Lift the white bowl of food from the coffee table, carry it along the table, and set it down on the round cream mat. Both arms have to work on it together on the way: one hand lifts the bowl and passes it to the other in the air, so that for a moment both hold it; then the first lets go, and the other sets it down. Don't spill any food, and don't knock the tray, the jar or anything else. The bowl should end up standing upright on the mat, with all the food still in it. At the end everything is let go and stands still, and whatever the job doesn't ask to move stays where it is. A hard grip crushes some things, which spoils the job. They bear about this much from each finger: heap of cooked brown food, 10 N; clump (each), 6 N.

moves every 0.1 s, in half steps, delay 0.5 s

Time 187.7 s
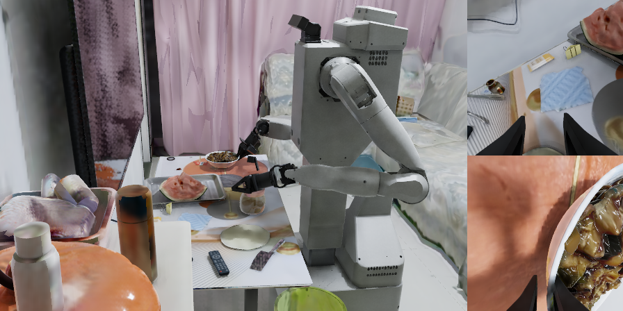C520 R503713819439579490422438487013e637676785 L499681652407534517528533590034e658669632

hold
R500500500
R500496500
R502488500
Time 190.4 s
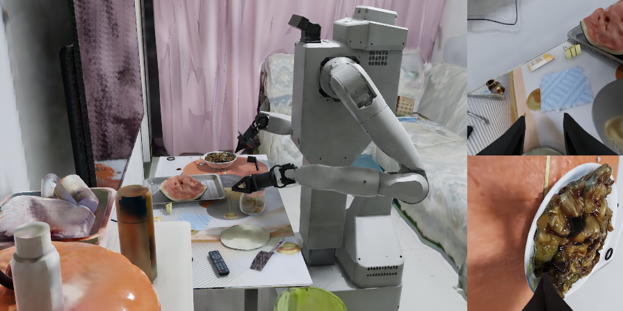C520 R501704819438578489424437487000e636676788 L499681652407534517528533590034e658669632

R515494496500504500522
R523490493500508502516
R531492491500510502500
R533492492500510502500
R529494495500512502500
R527492497500512504500e534482486
R527492495500510502500e537480492
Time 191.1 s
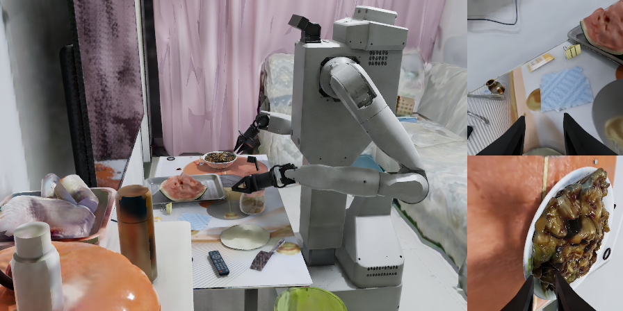C520 R501703818437577490424436487020e637676787 L499681652407534517528533590034e658669632

R529498495
R519498494500504500500
R506506497
R496512498e503496510
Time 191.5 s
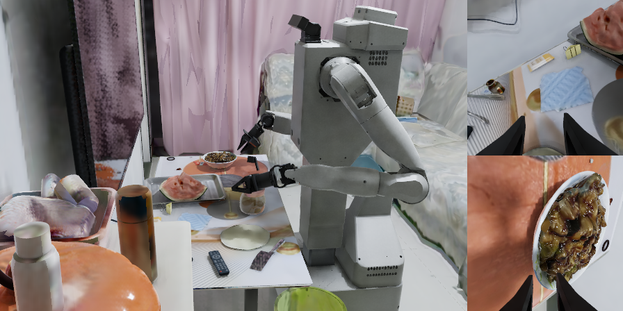C520 R506700816434575495426434493021e643674781 L499681652407534517528533590034e658669632

R492514499e498498518
R494512501
R496510504
R494512503
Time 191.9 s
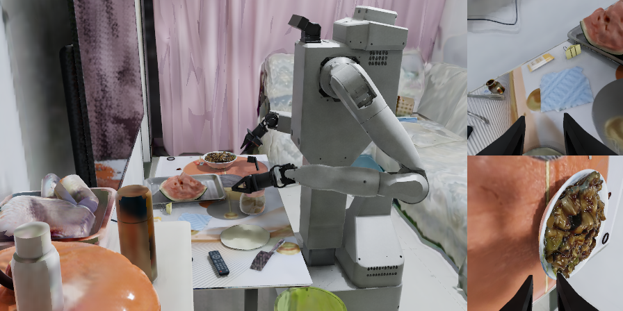C520 R510699816433574497426433495021e647671780 L499681652407534517528533590034e658669632

R494512501
R494506501
R496500502e499500510
hold
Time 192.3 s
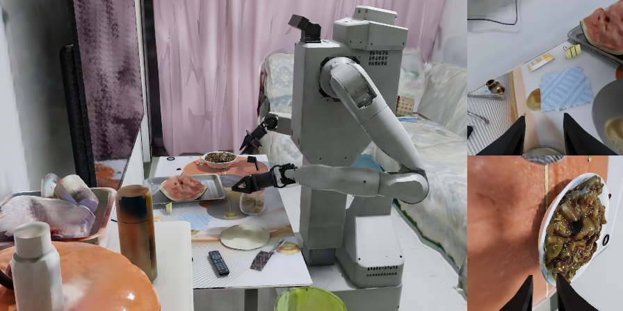C520 R509701815433574497426433496021e647671780 L499681652407534517528533590034e658669632

hold
hold
hold
R492516503
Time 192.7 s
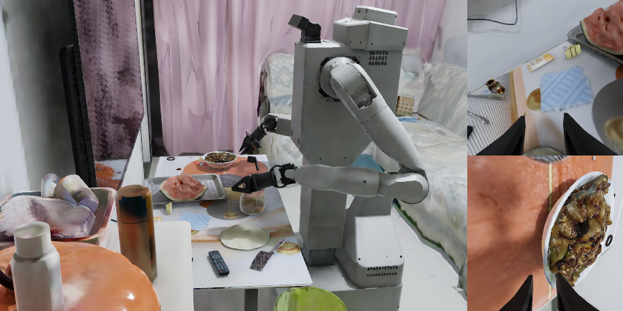C520 R508703815433574497426433496021e647672781 L499681652407534517528533590034e658669632

R479530504
R477530503
R478518501
R482514502
R484514500e488504515
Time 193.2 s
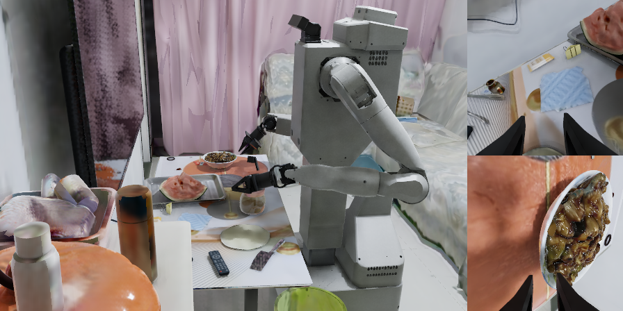C520 R507703815433574497426433496021e646672782 L499681652407534517528533590034e658669632

R486516500500500500494e490502515
R488512503500500500494
R490508503
R490508499
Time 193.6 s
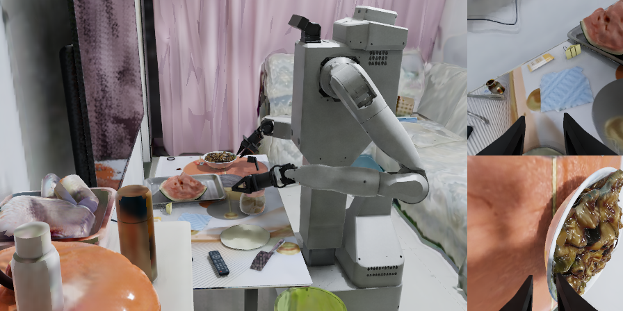C520 R504708815433574497426433497021e643673782 L499681652407534517528533590034e658669632

R490510499
R492508501
R492506501
R494506501
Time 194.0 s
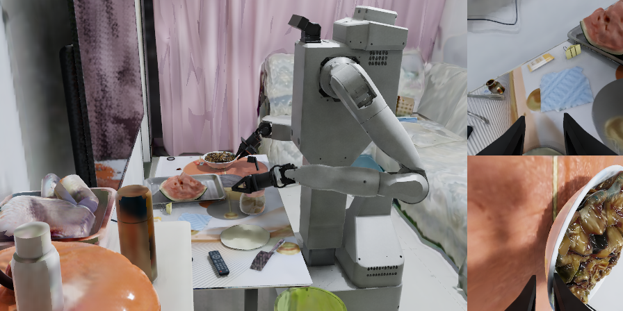C520 R502711815433574497426433497015e642674784 L499681652407534517528533590034e658669632

R494504501
R496502500
R496502500502500500485
R498502500500500500485
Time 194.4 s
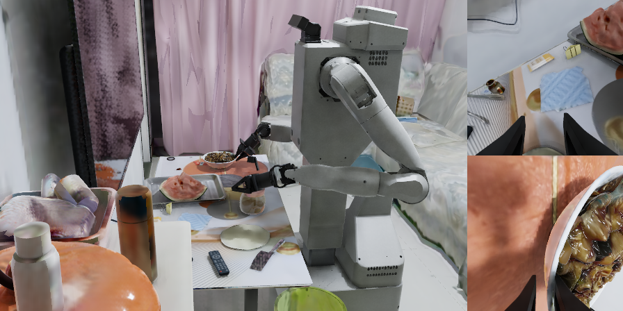C520 R500713815433574497426433497015e640675784 L499681652407534517528533590034e658669632

R500504498500498498494
R500502500500500500495
R500502500500500500495
hold
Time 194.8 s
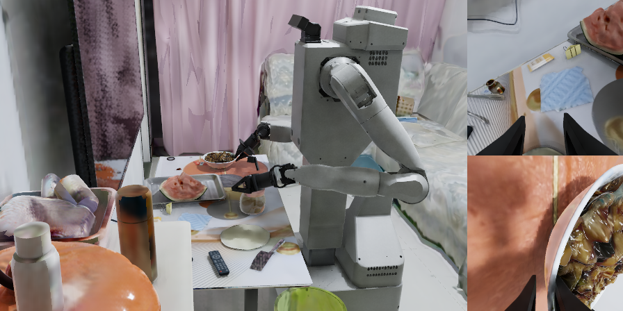C520 R499713815433574497426433497011e640675784 L499681652407534517528533590034e658669632

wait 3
R500500500
R500496500
R500486500
R500478500
R500468502
R498460500
R494456499
R490452501501500508495
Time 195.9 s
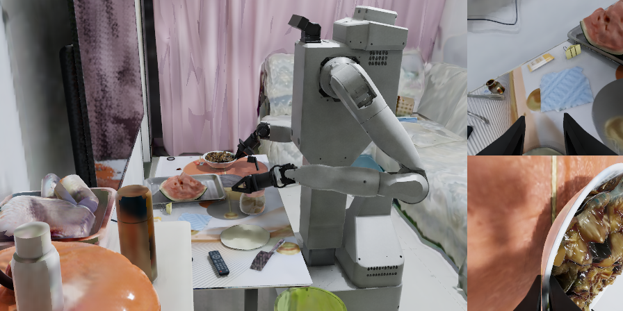C520 R499713815433574498426433496006e640675784 L499681652407534517528533590034e658669632

R486454500501500510495
R482458502501500512495
R480458502500498514495
R480458502500498514495
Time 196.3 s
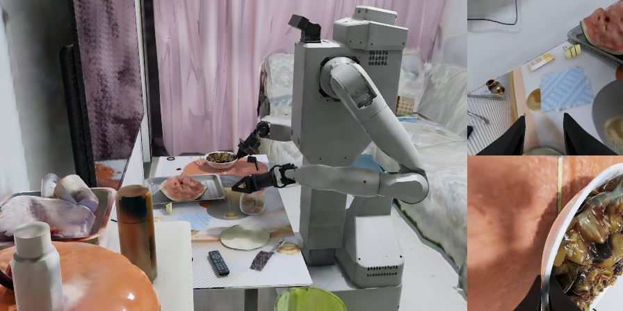C520 R501712815437578497422437497006e639675784 L499681652407534517528533590034e658669632

R480458502500500514495
R478458501500500514495
R480464500501498512495
R484476496501498508495
